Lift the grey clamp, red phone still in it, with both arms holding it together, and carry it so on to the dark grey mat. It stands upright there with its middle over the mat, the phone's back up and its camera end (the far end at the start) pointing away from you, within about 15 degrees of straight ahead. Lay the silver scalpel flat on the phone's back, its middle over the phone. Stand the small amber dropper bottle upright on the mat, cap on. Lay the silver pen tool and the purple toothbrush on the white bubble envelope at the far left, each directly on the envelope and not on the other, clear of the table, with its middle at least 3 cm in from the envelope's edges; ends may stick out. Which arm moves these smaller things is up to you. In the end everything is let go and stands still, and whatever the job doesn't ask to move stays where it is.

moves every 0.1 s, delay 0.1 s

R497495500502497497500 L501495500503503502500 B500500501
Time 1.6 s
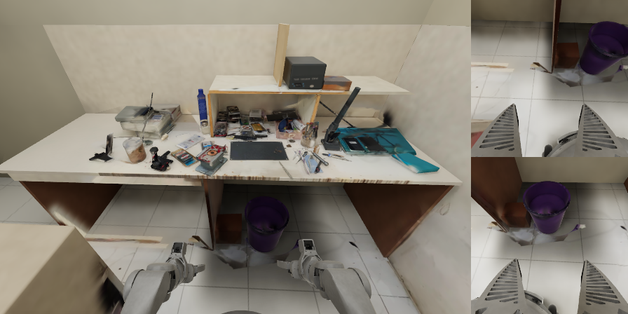C536 R563712346498586551600503500119e556607227 L453713342502587549600498500119e440607225 E500536

R494489501503495495500 L502489501505506503500
R492482500505492492500 L503483501508510506495
R492478500506490490500 L502479501510512507495
R491478499507490490492 L503479499510512507494
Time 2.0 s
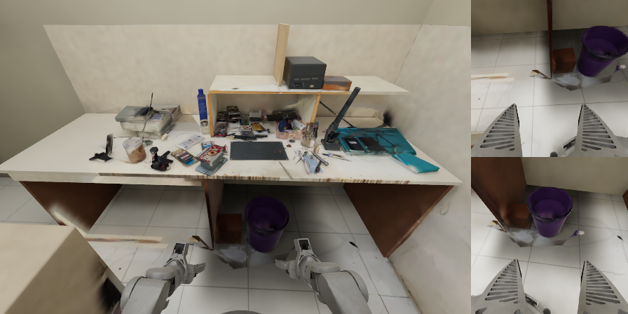C536 R560707347500584555600495508119e557606223 L454708343502583556599504490115e437605221 E500536

R491478499507490490492 L502478499510513508500
R490478499507489489493 L504478499510513508495
R490477500507489489500 L503478500510513508500
R490477500507489490495 L504478500511513507495
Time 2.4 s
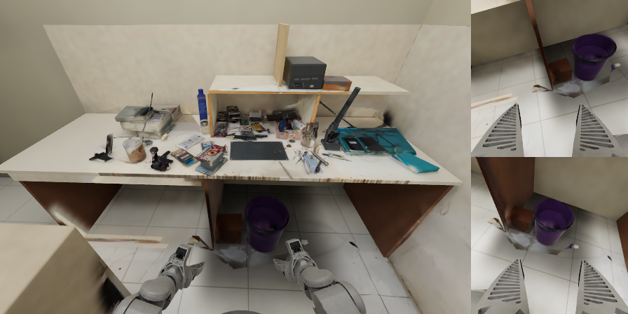C536 R556698346503578563595479522109e561605214 L456699344504575566595517475108e430601213 E500536

R490477500507490490500 L504478500511513507500
R490477499507490489495 L506478499510513507495
R489477499507489489500 L506478499510513507500
R489477500507489490495 L506478500510513508495
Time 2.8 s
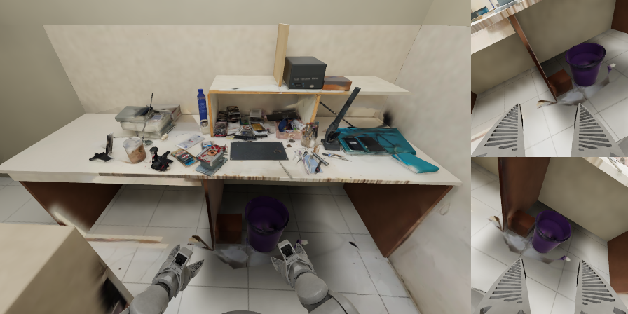C536 R551689346504571571587463532102e567603209 L457690344510565575587531462102e422596209 E500536

R489476500507489490500 L506478500511513508500
R488476500507489490495 L506477500511513507495
R488477500507489490500 L505479498510513507500
R489477500507489490494 L504479499510513508495
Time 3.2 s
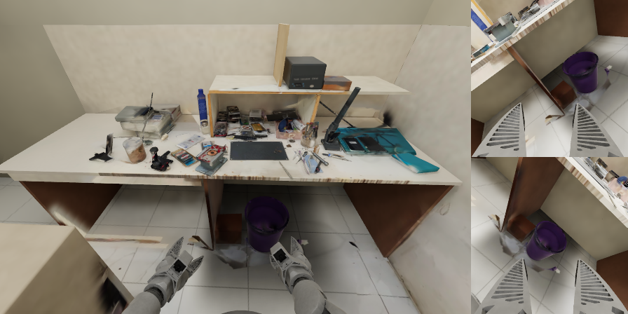C536 R546680346502563578575448540096e574601205 L460680345518554582576546453096e414591207 E500536

R489476500507489489500 L503479500510513508500
R488476500507490489495 L504479499510513507495
R489477500506490490500 L504479499510513508500
R490476502507490490495 L504479499510513508495
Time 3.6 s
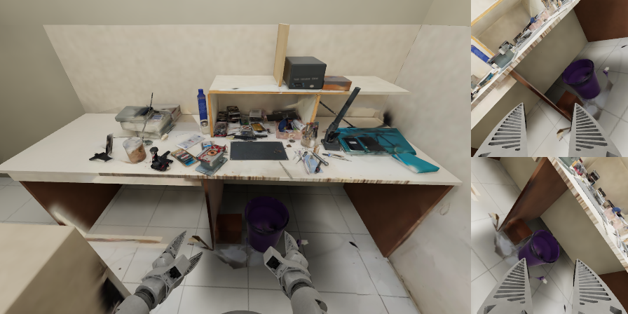C536 R541671345498555583560434545089e582600204 L462671345528545585561560449089e407586208 E500536

R490477502507489489500 L504479500510513507500
R490477501507489489495 L504479500511513507494
R490477501506489489500 L504479500511513508500
R489477500506490490495 L505478500510513508495
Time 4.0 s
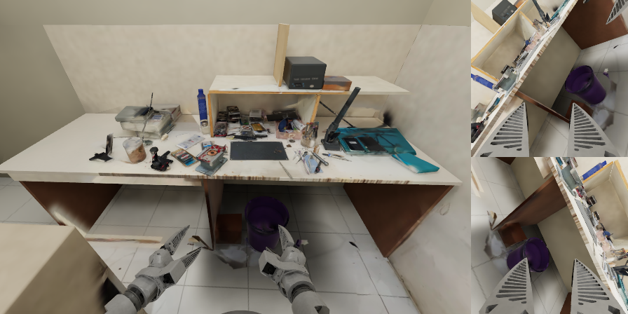C536 R537662346493547588543422546082e590598206 L464662345539535585545573449082e400581212 E500536

R490476501507490490500 L505478501510513508500
R489477501507489489494 L505478501511513507495
R490478501507489489500 L504478501511513507500
R490477502507490490495 L504478501510513508495
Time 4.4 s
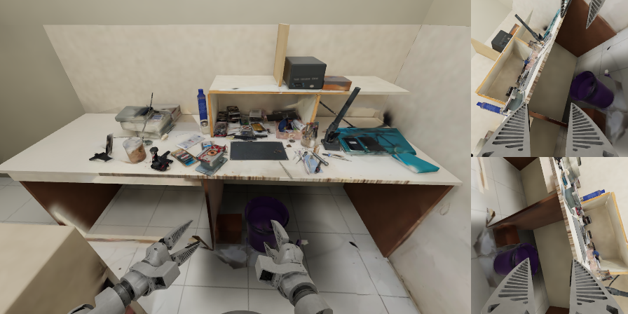C536 R532652345486540590524413543075e598595209 L466653345550528582528585454075e395576217 E500536

R489477501506490490500 L504478501510513508500
R489477501506490489495 L505478500510513507495
R490476501507490489500 L504478500510513507500
R490477501507490490495 L504478501511513507494
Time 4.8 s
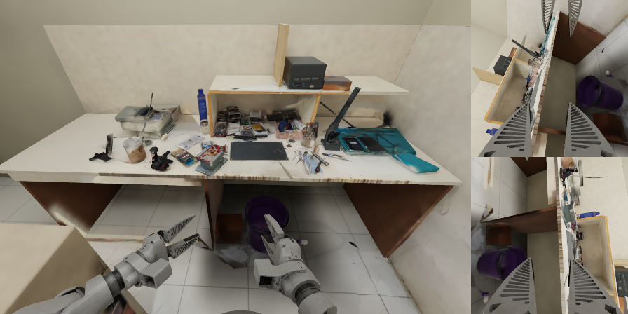C536 R527643345478534591505407536069e605593213 L468644345562522575511592464069e390570223 E500536

R489477501507489490500 L504478501511513508500
R487477500507488490494 L504477502510513508495
R486477499506489490500 L504477501510513507500
R488481499505491491500 L503481501509511506500
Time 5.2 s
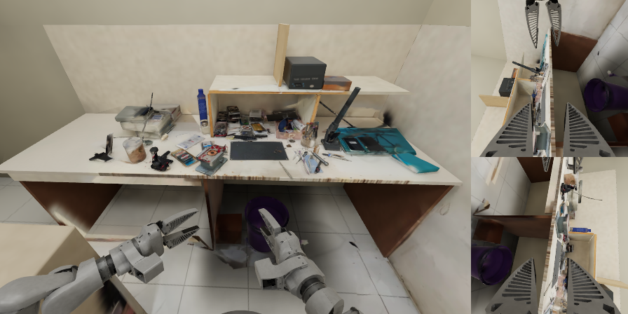C536 R522633345468529590485404525061e613589217 L470634345574519565494598479061e387565230 E500536

R490484499504492493500 L502485502507508505500
R494492499502495496500 L501492501504504503500
R497497500 L500497500
R498499500
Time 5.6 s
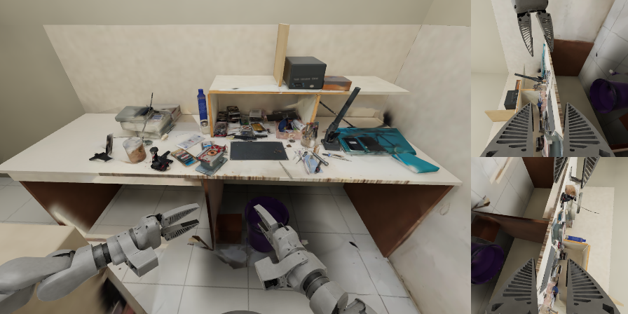C536 R520629345464528589477405521061e616586220 L470631346577518561489598486061e385562234 E500536

R498499499
R498499499
R498500499
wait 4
B505500502
B510500504
B515499505
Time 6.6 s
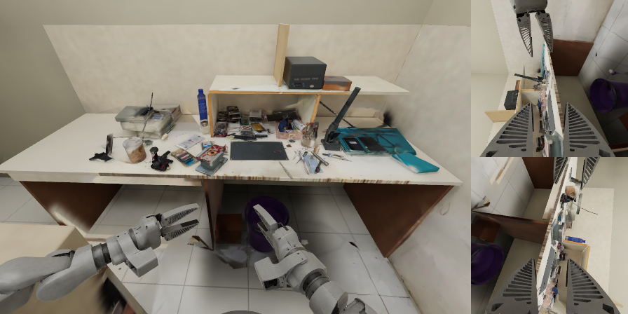C536 R520629345464528589477405520061e616586221 L470631346577518561488598486061e385562234 E500536

B519499505
B521499505
B522499505
B522498506
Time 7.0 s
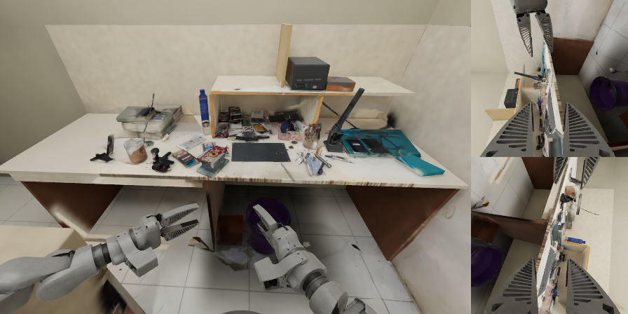C535 R518628350464528589477405520061e614585225 L468629351577518561488598486061e383561239 E500536

B522498506
B522498506
B522498506
B522498505
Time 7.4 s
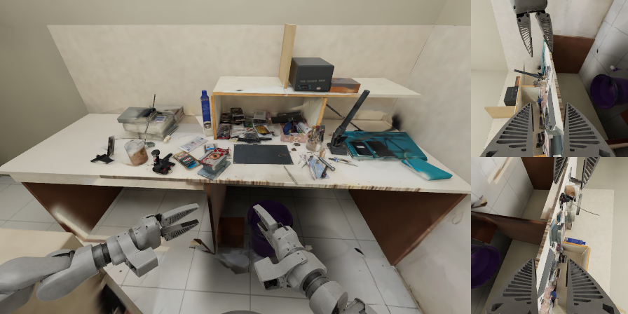C537 R516632347465528590477405521061e610589221 L466633349578518560488598486061e380565238 E500536

B522497506
B522497506
B522497506
B522497506
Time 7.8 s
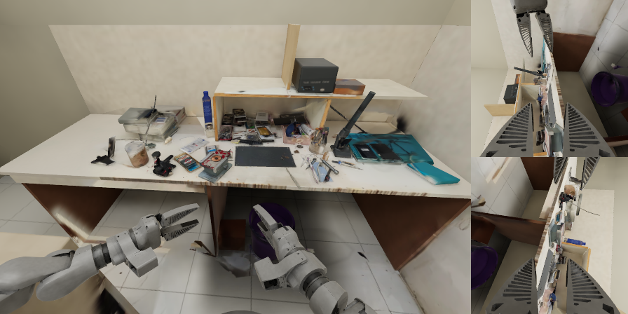C536 R513626348466528590478405521061e607583221 L464628350579518559488598486061e376559239 E500536

B523497505
B523498505
B523498505
B522498506
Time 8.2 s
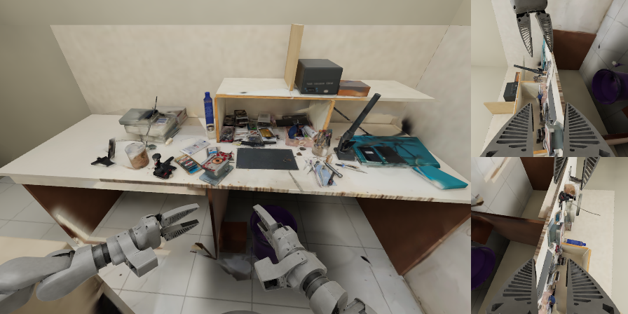C537 R518630349464528589477405520061e614587223 L469631350577518561488598486061e383563238 E500536

B522498506
B522497506
B522497506
B522497506
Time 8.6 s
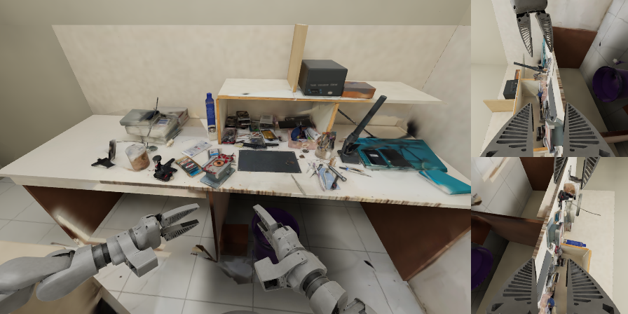C535 R517628349466528590478405521061e610585222 L467629351579518559488598486061e380561240 E500536

B522497506
B522498506
B522498505
B522498505
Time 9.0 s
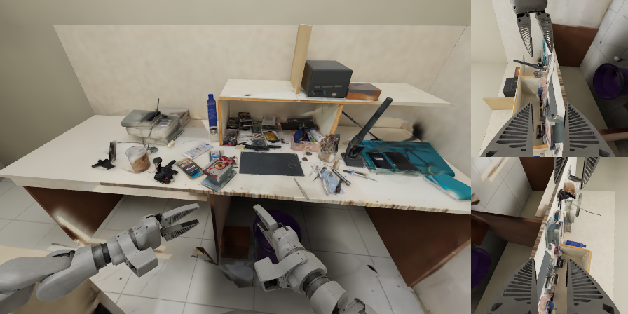C536 R521630348465528589477405521061e615587222 L471631350578518560488598486061e385563239 E500536

B522498505
B523498506
B523498506
B523498506
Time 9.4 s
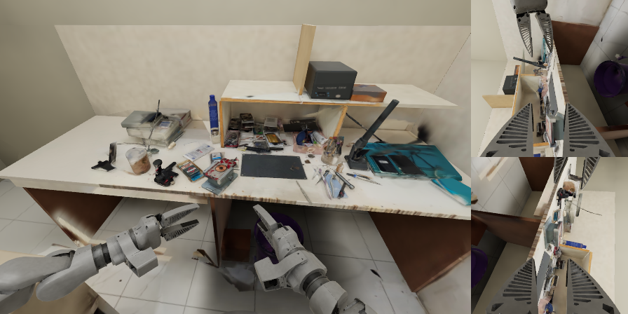C536 R517629347464528589477405520061e613586222 L468630349578518561488598486061e382561237 E500536

B522498506
B522498506
B522498506
B522498505
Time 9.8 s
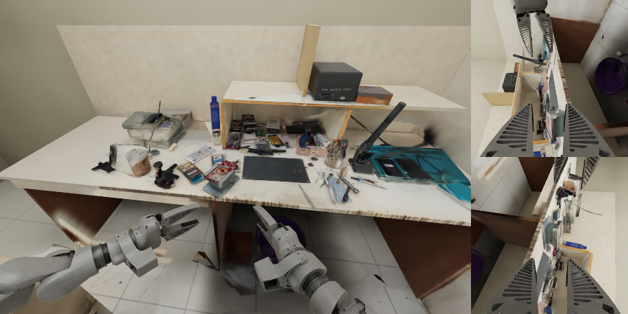C536 R515632349464528589477405520061e612589224 L466634350577518561488598486061e381565238 E500536

B522498505
B522498505
B522499506
B522499506
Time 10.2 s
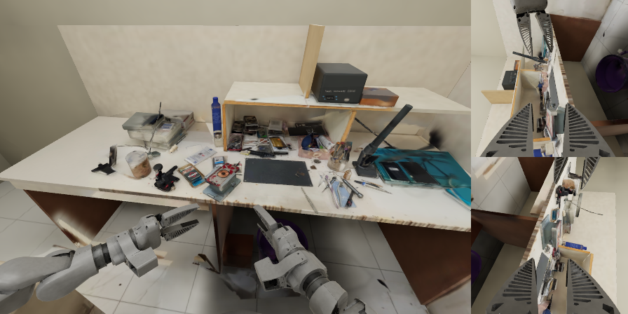C536 R520632350463528589477405520061e617589225 L470634350577518561488598486061e386565238 E500536

B522499506
B523499506
B523499506
B523500506
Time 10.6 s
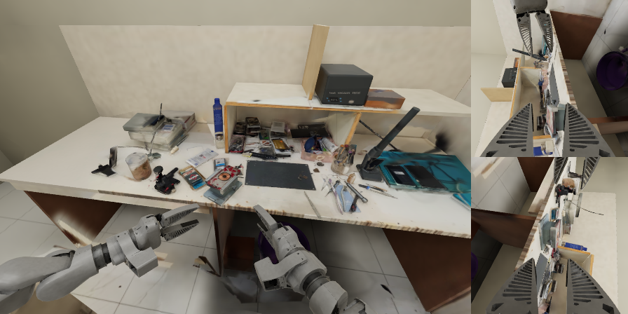C536 R520631348464528589477405520061e616588223 L470632349577518561488598486061e385564236 E500536

B523500505
B523500505
B522500505
B522500506
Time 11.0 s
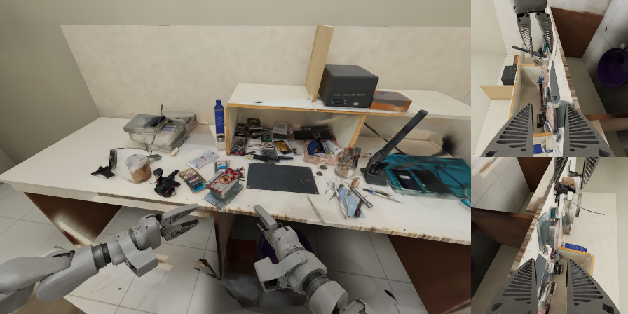C537 R516633347465528589477405521061e611590221 L466634349578518560488598486061e380565237 E500536

B522500506
B522500506
B523500506
B523500506
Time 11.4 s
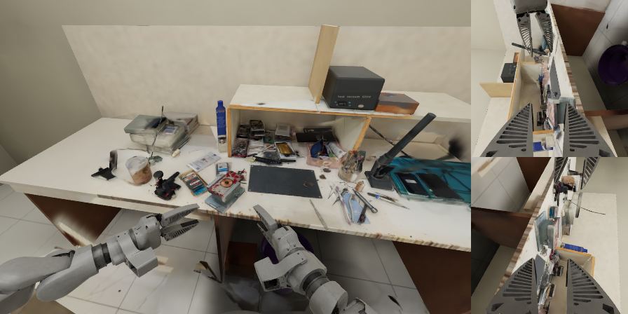C536 R518627346464528589477405520061e613584220 L468628347578518560488598486061e382560235 E500536

B523500506
B523500506
B522500506
B522500505
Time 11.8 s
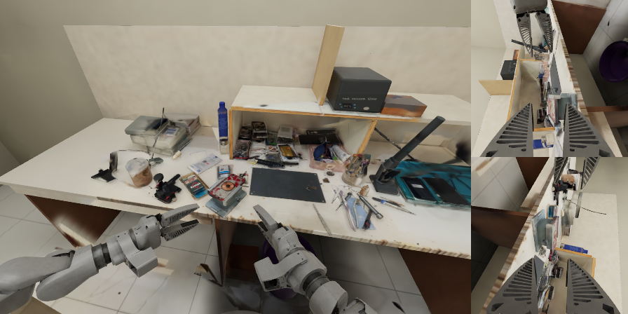C536 R518628345464528589477405520061e613585219 L468629346578518560488598486061e382561234 E500536

B522500505
B522500505
B523500506
B523500506
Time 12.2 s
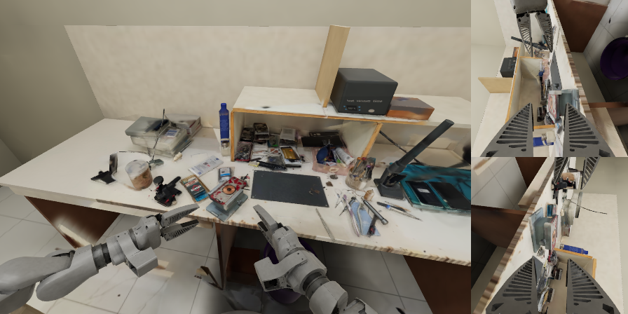C537 R516632346466528590478405521061e610589219 L467633348579518559488598486061e379564238 E500536

B523500506
B522500506
B522500506
B522500506
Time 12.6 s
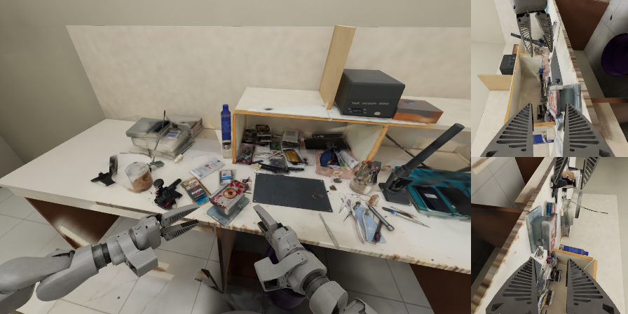C537 R517631348464528589477405520061e612588223 L467632350578518560488598486061e382564238 E500536

B522500505
B523500505
B523500505
B523500506
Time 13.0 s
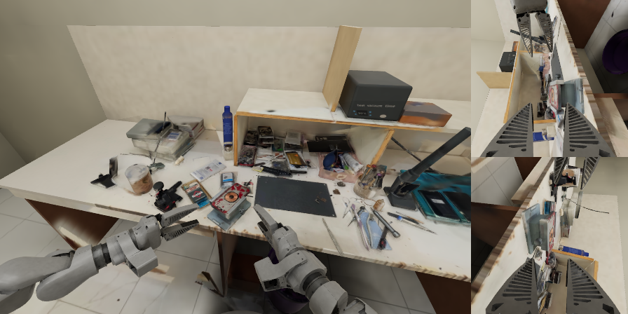C536 R518632343465528589477405521061e613588217 L469633344578518560488598486061e382564233 E500536

B523500506
B522500506
B522500506
B522500506
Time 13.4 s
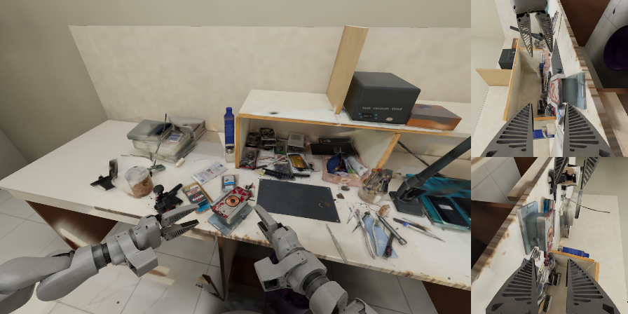C537 R517634346464528589477405520061e613590221 L468635347577518561488598486061e383566235 E500536

B522500505
B523500505
B523500506
B523500506
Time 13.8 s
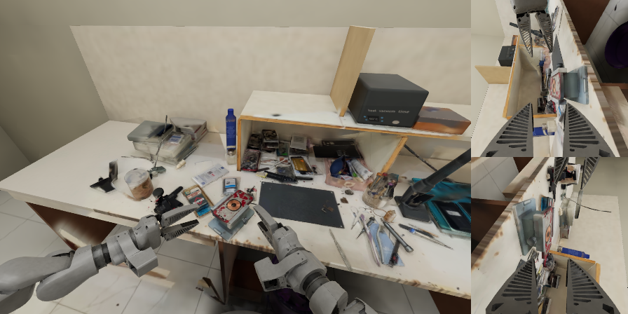C536 R518629347464528589477405520061e613586222 L468631348578518561488598486061e383562236 E500536

B518500504
B513500502
B508500501
hold
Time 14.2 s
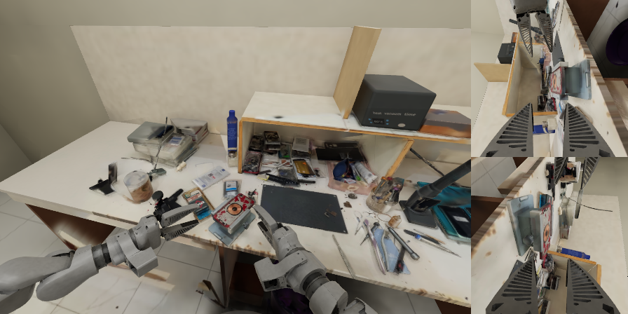C536 R520630348465528589477405521061e615587222 L471631350578518560488598486061e384563239 E500536

hold
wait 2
R498505503 L501505501
R497510505 L503510502
R496512505 L503512504
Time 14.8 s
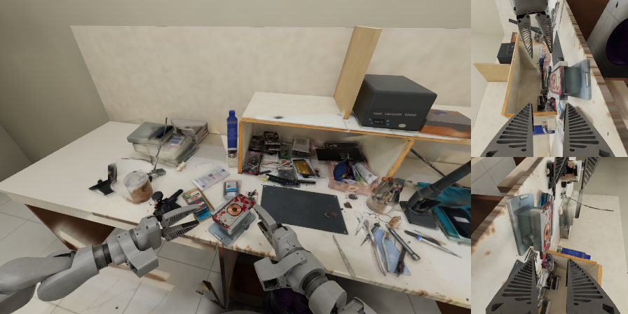C535 R518629350464528589477405520061e613586224 L469631350578518560488598486061e384562239 E500536

R495513506 L503510506
R494513507 L504510506
R494511507 L505509505
R495510508 L506508506
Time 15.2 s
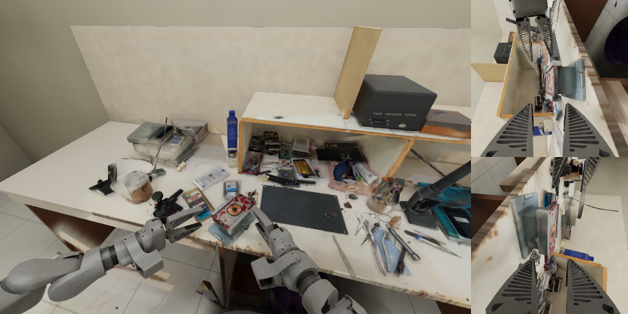C535 R516634352464528589477405520061e610589225 L471635351578518560488598486061e385566240 E500536

R494510509 L507508507
R494509509 L507508508
R494508510 L507507508
R494508511 L508507509
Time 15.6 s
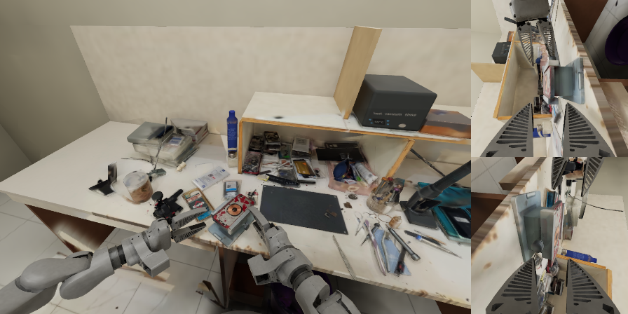C535 R515638356464528589477405520061e607592227 L474638354578518560488598486061e387569242 E500536

R493507511 L509507509
R493506511 L509505510
R494505511 L509504510
R495505510 L507504509
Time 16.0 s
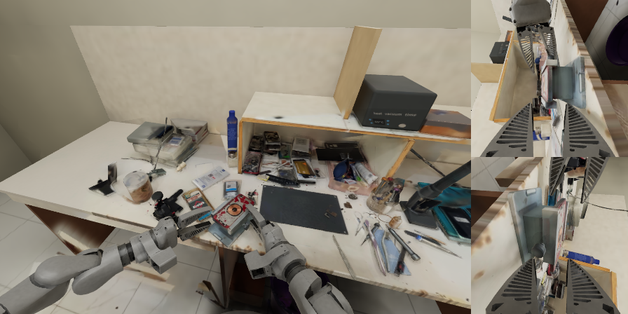C535 R513640360464528589477405520061e604594230 L478640356578518560489598486061e389573244 E500536

R496504508 L505503507
R496502506 L503503506
R497501503500500501460 L501503504500500501460
R498501501500500501460 L499503503500500501460
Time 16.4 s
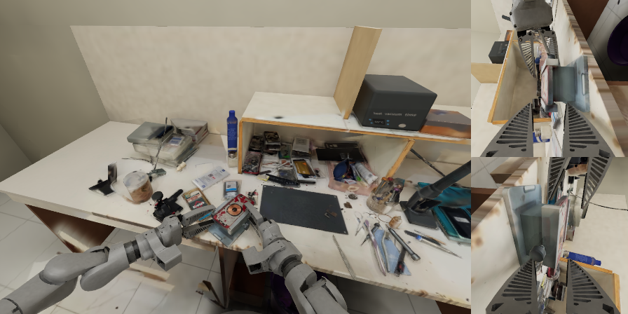C535 R511641363464527589477405520051e602596232 L480640358578518560489598486051e390575246 E500536

R499501500500500500472 L499503502500499500472
R499500499500500500487 L500501501500499500489
R499500499500500500488 L500500501500500500489
R498500499500500500488 L500500501500500500489
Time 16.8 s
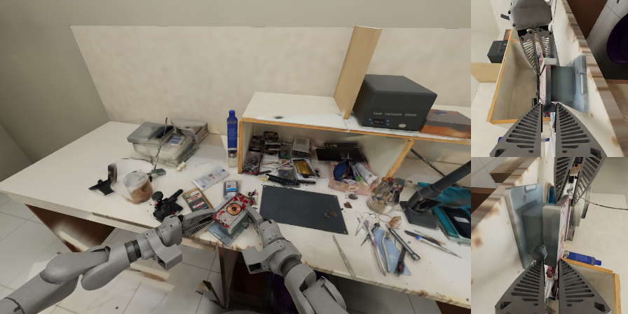C535 R511642364464527589477405520026e602596232 L480641359578518560488598486025e390575246 E500536

R499494499 L500494501
R499488499 L500489500
R504478503501498500490 L506479501500498500490
R510471507501496500490 L512472503500496499490
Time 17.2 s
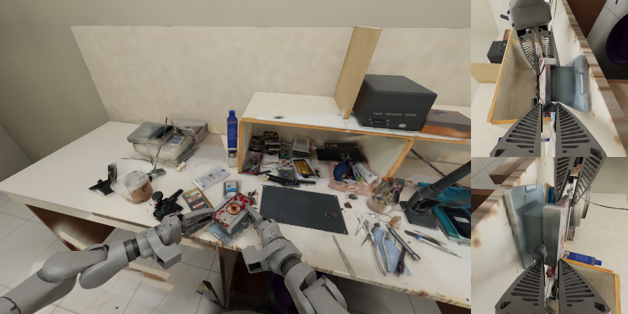C535 R512640363464528589477405521026e603595232 L480639359577519560487598485025e390574245 E500536

R507479505501496500490 L509480502501497499490
R501490502 L503492501
R499496501 L500497501
R499495501 L500496502
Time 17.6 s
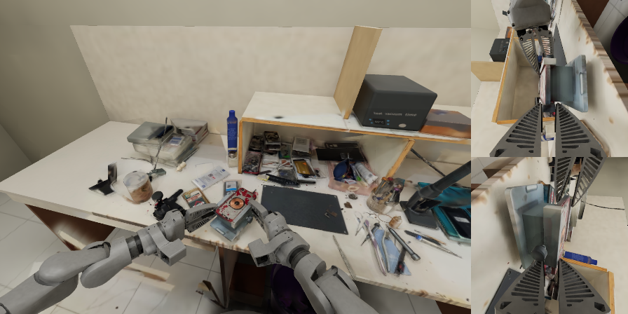C535 R514635365461528588476405520026e608592233 L483634359576519563488598485025e389572242 E500536

R499495501 L500496502
R499495502 L500496502
R499495501 L500497501
R499496501 L500497501
R499497500 L500498501
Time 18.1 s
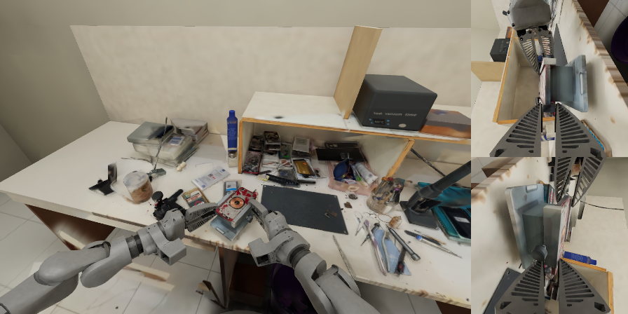C535 R514634365461528588476405520026e609592234 L483633359576519563488598486025e389572242 E500536

R499498500
R499498500
R504498503500498501490 L505499502500498499490
R509497506500497500490 L510498503500496499490
R511497507501496499490 L514499502499495499490
R512498507501495500490 L514500502499495500490
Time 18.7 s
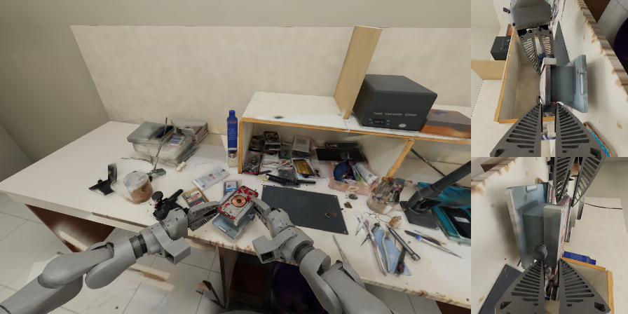C535 R516633367459528587476405519026e611589235 L485632360574518565489598485024e390574240 E500536

R510499506501495500490 L512500501500496500490
R510499506500496499490 L512500501500496500490
R511500507500496499490 L514501501500496500490
R513499507501495499490 L515500501500496500490
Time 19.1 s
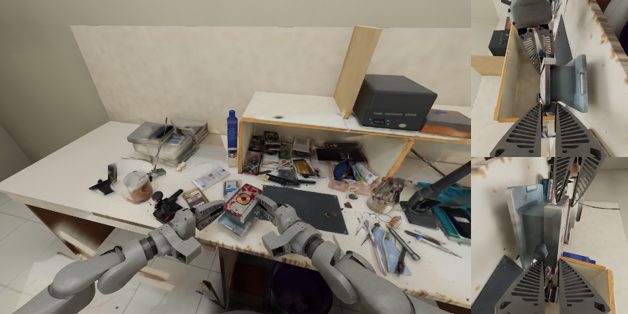C535 R521632370453527584475405517026e617584238 L491632362569518570490598485024e393578237 E500536

R513500507500495499490 L515500501499496500490
R509500505500496499490 L511500501499497500490
R509499506501496499490 L512500501500497500490
R512499507500496500490 L514500501500496500490
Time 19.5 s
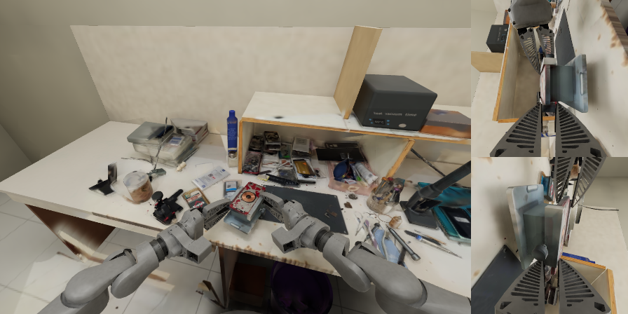C535 R525632372449527581474405516026e621580240 L495632363566519573491598484024e395581235 E500536

R513499508500496500490 L516500501500495500490
R512499508500496500490 L515500501500495500490
R513498508501495500490 L515499502500496499490
R513498509501495500490 L516499502500496499490
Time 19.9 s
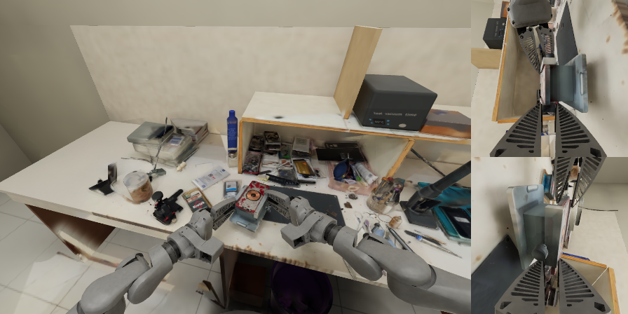C535 R529632375444528578474405515026e624576243 L500632364561519577491598483024e400586233 E500536

R513498509501495499490 L517499502500496500490
R511497508500496499490 L514498502500496500490
R511497508500496500490e499501503 L514498502500496500490
R513498508500496500490e498503503 L516499502500496500490
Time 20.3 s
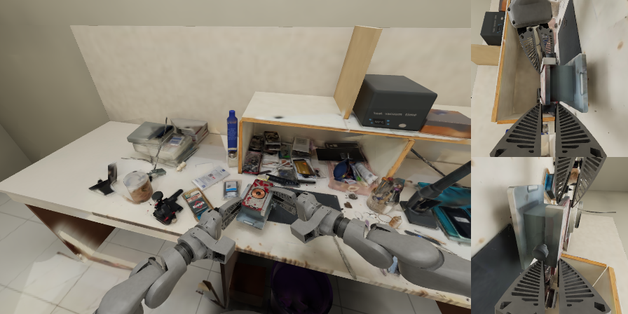C535 R534631378438528574472405512026e626573246 L506630365555518581493598483024e406591232 E500536

R514502507500496500490 L517502501500496500490
R510501506 L512502501
R509499507500497500490 L512500502500497500490
R511500508500497500490 L515501502500496500490
